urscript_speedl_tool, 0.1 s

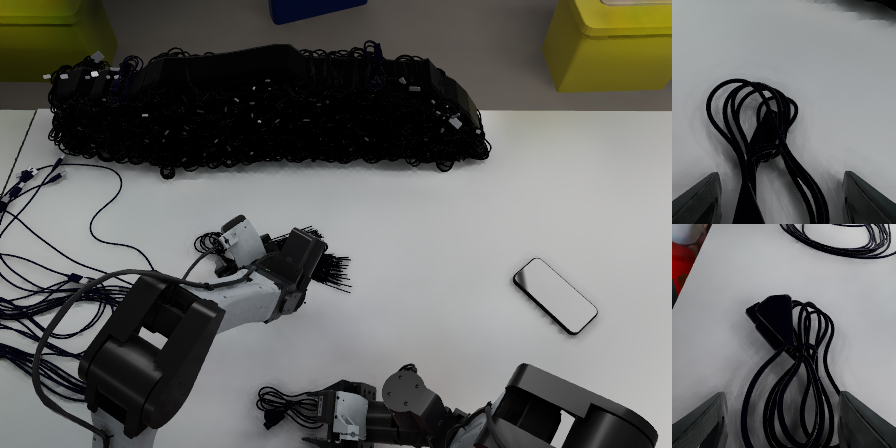R -32 832 153, -91 39 13, 8 -14 99, 60. L -180 837 432, -58 51 63, 74 1 67, 65. Camera 850, 0 86 51, 100 0 0

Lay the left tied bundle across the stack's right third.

speedl(in_tool([0.002, 0.001, 0.003, 0.00, 0.00, 0.00]), a=5) # right
rq_move(100) # right
speedl(in_tool([0.000, 0.000, 0.000, 0.00, 0.00, 0.00]), a=5) # left
rq_move(84) # left
